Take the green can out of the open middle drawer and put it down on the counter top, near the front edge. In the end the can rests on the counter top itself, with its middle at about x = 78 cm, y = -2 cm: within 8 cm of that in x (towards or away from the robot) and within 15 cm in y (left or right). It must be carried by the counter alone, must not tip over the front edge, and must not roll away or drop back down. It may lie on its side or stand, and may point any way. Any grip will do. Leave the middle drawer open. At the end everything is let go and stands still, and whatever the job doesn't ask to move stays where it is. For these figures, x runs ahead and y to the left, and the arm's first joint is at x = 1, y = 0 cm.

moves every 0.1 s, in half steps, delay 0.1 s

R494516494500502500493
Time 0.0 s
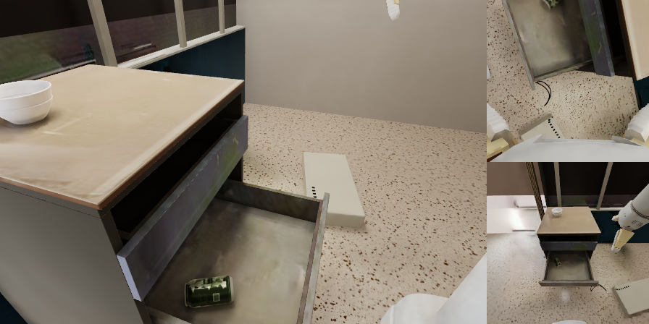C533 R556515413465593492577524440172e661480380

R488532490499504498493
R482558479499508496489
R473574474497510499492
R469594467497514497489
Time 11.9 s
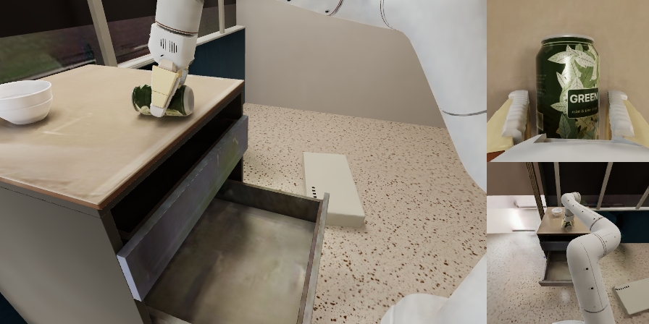C533 R457558390466594500488495401099e570504377

R502504499500500500508
hold
hold
hold
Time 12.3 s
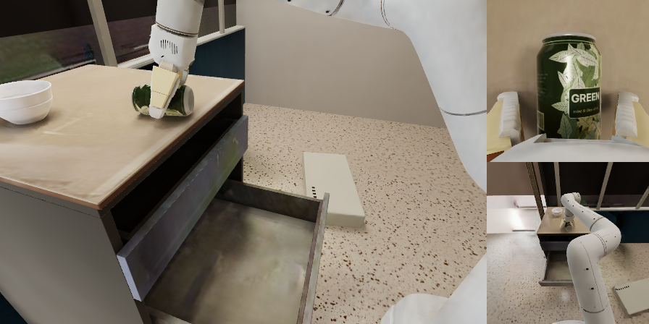C533 R457559390466594500488495401114e571504377

hold
R507484502
R513470500
R522446496
R530432493
R531422491
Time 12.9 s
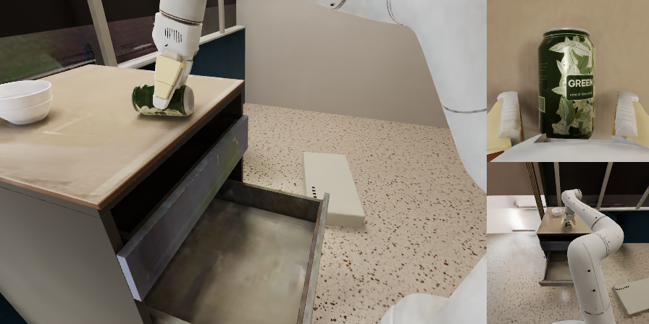C533 R460554391467594500488496401114e573502377

R533424490
R526436490
R521446492e508482480
R511472494e502488482
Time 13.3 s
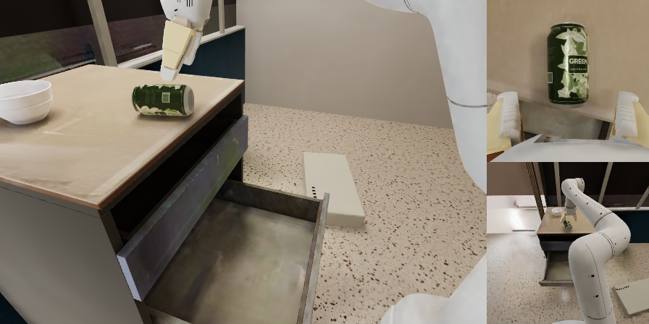C533 R467538389466594500487495401114e577498376

R502490495
R498500494
hold
hold
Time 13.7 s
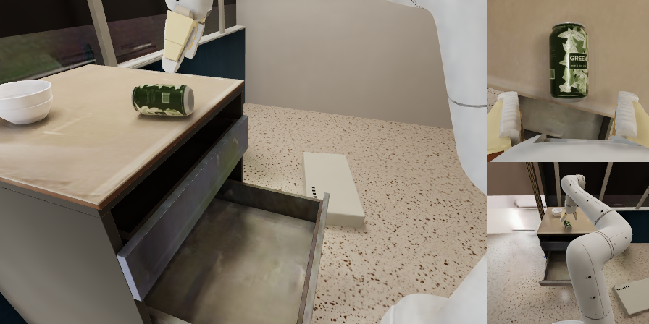C533 R468536389466594500487495401114e578496375

hold
hold
hold
hold
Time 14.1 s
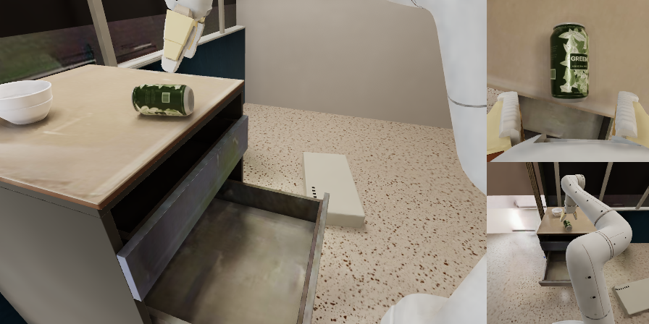C533 R467536389466594500488495401114e578496374

hold
hold
hold
hold
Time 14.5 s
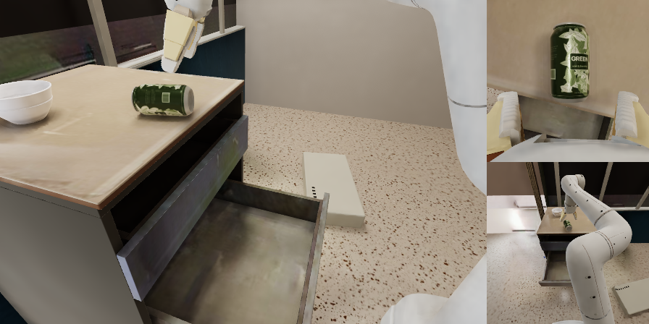C533 R467536389466594500488495401114e578496374

hold
hold
hold
hold
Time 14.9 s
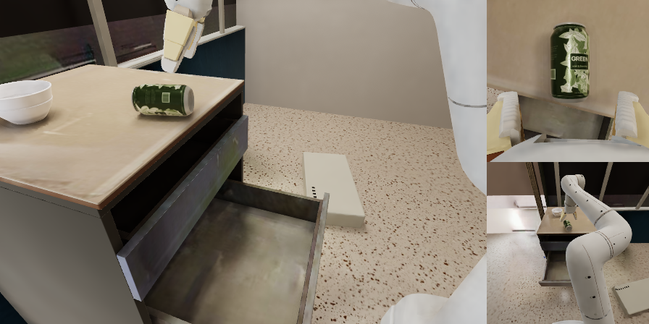C533 R467536389466594500488495401114e578496374

done
